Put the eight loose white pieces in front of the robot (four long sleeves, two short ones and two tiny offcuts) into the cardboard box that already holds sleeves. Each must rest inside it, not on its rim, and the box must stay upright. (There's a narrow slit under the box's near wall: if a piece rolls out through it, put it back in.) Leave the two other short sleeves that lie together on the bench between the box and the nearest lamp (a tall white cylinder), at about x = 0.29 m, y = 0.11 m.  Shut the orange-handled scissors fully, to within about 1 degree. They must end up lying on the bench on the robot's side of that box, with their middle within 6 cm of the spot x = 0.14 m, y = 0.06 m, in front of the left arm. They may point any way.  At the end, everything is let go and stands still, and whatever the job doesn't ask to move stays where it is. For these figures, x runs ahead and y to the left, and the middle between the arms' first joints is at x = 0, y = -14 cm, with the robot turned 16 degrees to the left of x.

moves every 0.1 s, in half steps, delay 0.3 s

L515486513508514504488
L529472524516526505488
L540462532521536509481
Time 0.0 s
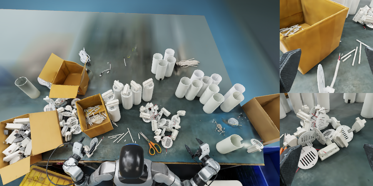C557 R587733315455528585589505545083e573740250 L428739314540529587592491461083e425756258

L544462530521538511487e483484525
L546464528521538511481e483480521
L546460528521538511486
L548458528523538511480
L547460526523538511486
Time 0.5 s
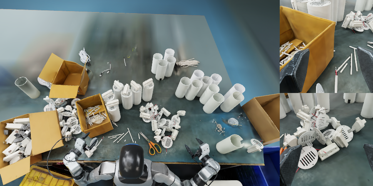C557 R587733315455528585589505545083e573740250 L434733320556521580582502442057e423755264

L549462523521538509481
L551462521521538511487
L551462521521538513493e486464535
L551462519521536513500e486458533
L533474512514524507500
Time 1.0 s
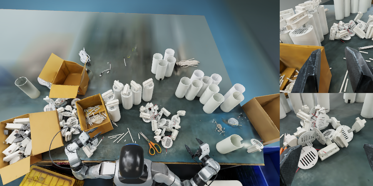C557 R587733315455528585589505545083e573740250 L443724327575513564562518424026e420751273

L516486505508512502500
L504496502
L502494500
L502492498
L502492498
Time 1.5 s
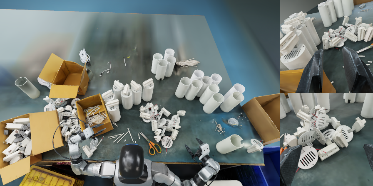C557 R587733315455528585589505545083e573740250 L450719331586512550545529416023e418745278

L502492498
L500494498
hold
hold
hold
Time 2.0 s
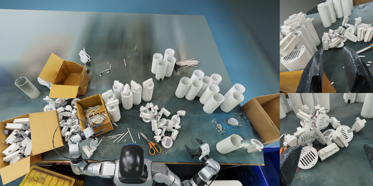C557 R587733315455528585589505545083e573740250 L451718331586512550545530416023e418745278

hold
L500502502e500500500
L502504504e500500504
L506508508498502500500e502504508
L511512513498506500500e505506514
L513518519498506498500e507510518
L517524523496508498500e509512522
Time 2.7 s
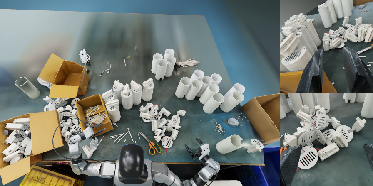C557 R587733315455528585589505545083e573740250 L451718331586512550545531416023e418745279

L523528525496510500500e511514525
L532530528496514502500e512512531
L540534528496518502500e516514535
L548536528496520504500e518514539
L558540527496522508500e520512543
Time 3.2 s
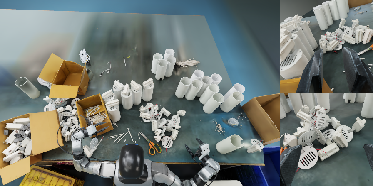C557 R587733315455528585589505545083e573740250 L455721335589511543539529413023e419747283

L567542524499524512500e523508547
L575544520499528514500e527506549
L585546514501532516500e529504551
L591548507503534520500e533500552
L596550501505536526500e535496554
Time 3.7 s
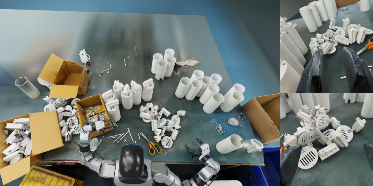C557 R587733315455528585589505545083e573740250 L467727341595514528523530407023e424749293

L600552493508538530500e539490556
L599554485510540534500e541484554
L597558477514542535500e543482552
L590560469518544539500e545476550
L582564466520544543500e547472548
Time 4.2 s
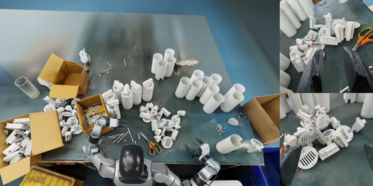C557 R587733315455528585589505545083e573740250 L487735342596528503492534406023e431748305

L572568462524544545500e546468544
L562572463527542547500e548466540
L550572465529542549500e548464536
L536572470531542548500e548462532
L521570475533540548500e546462528
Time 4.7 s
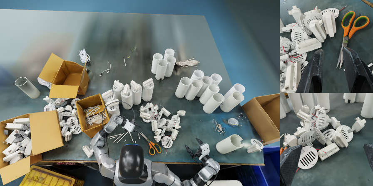C557 R587733315455528585589505545083e573740250 L506747336580556479453538420023e440742315

L509568481535538548500e543462522
L499562490535536548500e543462520
L492556498534534546500e541462516
L484550505532530544500e539464512
L481542511530528540500e534466508
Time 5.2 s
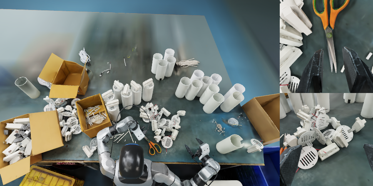C557 R587733315455528585589505545083e573740250 L512761330547585476420529447023e450734321

L477534515530524536500e530468506
L477526519528522533500e526472505
L479518519524518529500e524476503
L485510517519516523500e522480503
L489504517517512517500e516482501
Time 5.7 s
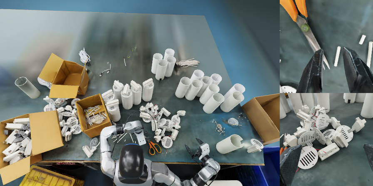C557 R587733315455528585589505545083e573740250 L509770331515598489405511470023e457727323

L495500512513508511500e512488501
L500498508508506506500e510492499
L504494506506504502500
L506492506506504500500
L508492506506502500500
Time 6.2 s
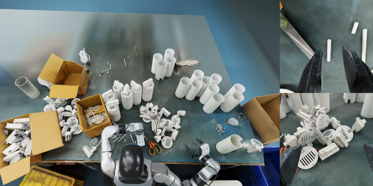C557 R587733315455528585589505545083e573740250 L506773333500600497402500479023e460724324

L508492506506502500500
L506494506
L504496504
L502498502
hold
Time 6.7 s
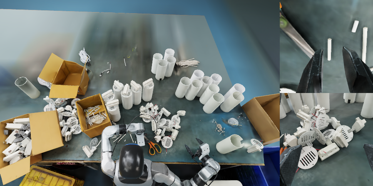C557 R587733315455528585589505545083e573740250 L506773334499600499402499480023e460723324

hold
L502500502
L502504504
L500506506
L498508508e506480500
L498510506e508476498
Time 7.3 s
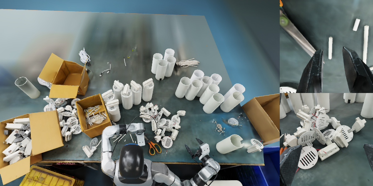C557 R587733315455528585589505545083e573740250 L506773334499600500402499480023e461723324

L496514498
L496518494
L498512494
L498512494
L498514494e506490500
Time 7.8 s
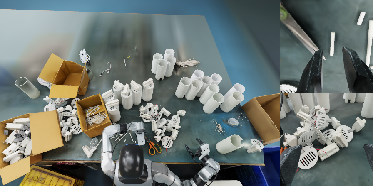C557 R587733315455528585589505545083e573740250 L507773336499600502402500480023e462720324

L498514494e506488498
L496514494
L496516494
L498512496
L496514496
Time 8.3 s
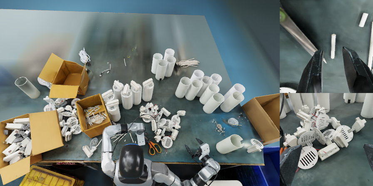C557 R587733315455528585589505545083e573740250 L507775336499600502402500481023e462719323

L496516496
L496514496
L496514498
L496516498
L496514498e504496500
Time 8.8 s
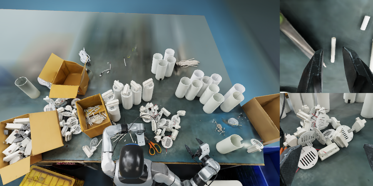C557 R587733315455528585589505545083e573740250 L507777336500600501402500481023e463719324

L496516498e504496500
L500500500500500500500
hold
hold
L498504496
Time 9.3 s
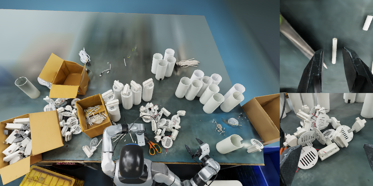C557 R587733315455528585589505545083e573740250 L507777336500600502402500482022e463719323

L498504498
hold
hold
hold
hold
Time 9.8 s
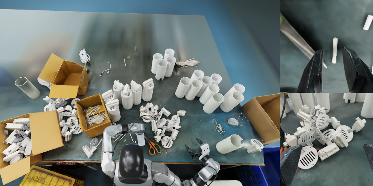C557 R587733315455528585589505545083e573740250 L507777336500600502402500481022e464718323

L500502498498500502500
L500504498494498502500
L500502498496498502479
L500502498496500500479
L496502498498500502491
L496502498
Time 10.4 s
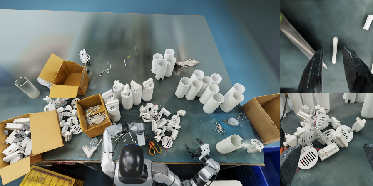C557 R587733315455528585589505545083e573740250 L507777336500600501402500480016e464718323

L496502498
L498502498
L494480494
L492456492
L490448495498486492497
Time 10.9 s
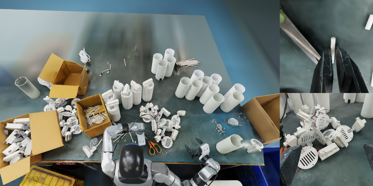C557 R587733315455528585589505545083e573740250 L508777336500600501402500480005e464718323

L492450500495470484497
L486456501493460482497
L486454503495458482497
L480454505495458482497e455468482
L478454505495456480497
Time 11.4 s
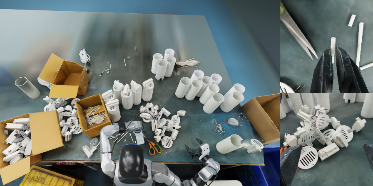C557 R587733315455528585589505545083e573740250 L503771335502600496405501469005e459715322

L472456505495456482497
L466460504495456482497
L466456506497458482497
L464454506497458482497
L464452506497460480497
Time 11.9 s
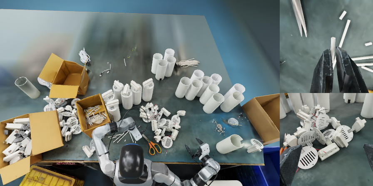C557 R587733315455528585589505545083e573740250 L495763336514599493422507438005e447710318

L460452506497460480497
L458450506499460480497
L458450506499460480497
L454448504499460478497
L454448504499460478497
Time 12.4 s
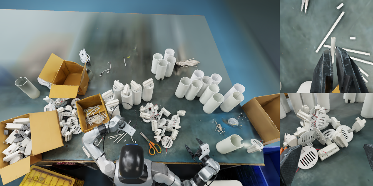C557 R587733315455528585589505545083e573740250 L483754337528596496449511415005e435708310

L450446505501460476497
L450446505501462476497
L448446503501462474497
L446444505503462474497
L442442505505462472497
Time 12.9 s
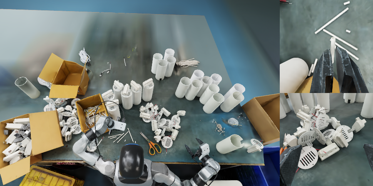C557 R587733315455528585589505545083e573740250 L471745337543590505482514403005e425708298

L442442505507464472497
L440440505506464470497
L438440507508464470497
L438440505510466469497
L436442503510466469497
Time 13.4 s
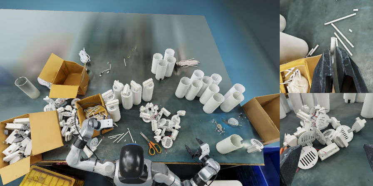C557 R587733315455528585589505545083e573740250 L457734336557579521515515402005e419711285

L460460502507478480497
L484478503505490490497
L498490502
L500494502
L500494504
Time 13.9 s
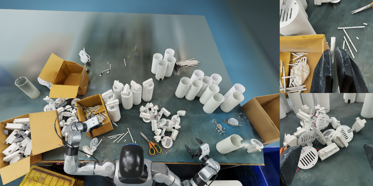C557 R587733315455528585589505545083e573740250 L444725336565566539541513410005e417714277

L500494504
L500494504
L502496502
hold
hold
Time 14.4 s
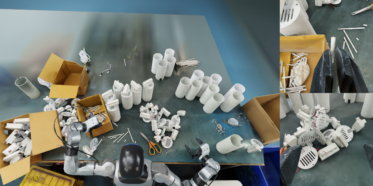C557 R587733315455528585589505545083e573740250 L444724336565565539541514410005e417714277

hold
hold
L498502506498498500497e500498506
L491504526496490498497e503492516
L483508555494478496497e506488532
L470518582490466495497e508486546
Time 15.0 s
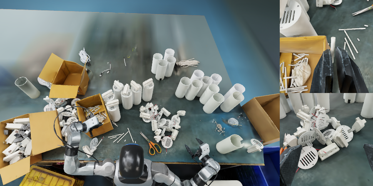C557 R587733315455528585589505545083e573740250 L444724336565564540541515410005e418713278

L459534600488456495497e513488559
L448550613486446497497e518494569
L442562617486440499497e524500575
L436576612484436503497e530508579
L431594598480434507497e534520578
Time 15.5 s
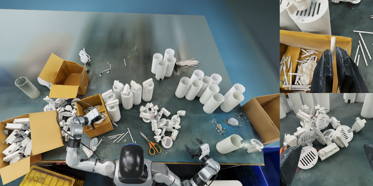C557 R587733315455528585589505545083e573740250 L441729351557567547558508419005e420711287

L428612578477436511497e536530574
L431612558477440513497e537534564
L436606535479446515497e535536552
L439596515481452515497e530534538
L448574501485462515497e521528525
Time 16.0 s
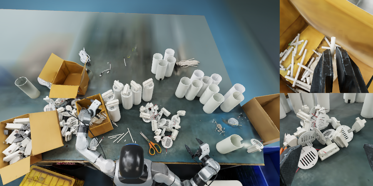C557 R587733315455528585589505545083e573740250 L433750372531578554586502449005e427715305

L462542498491476511497e513516513
L474518495496486506497e506506506
L482502497498494504497
L486498497
L486498497
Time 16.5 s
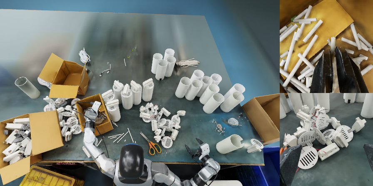C557 R587733315455528585589505545083e573740250 L426768375510587549596505472005e433722313

L486494499
L488492499
L490494499
L494496500
L494498500
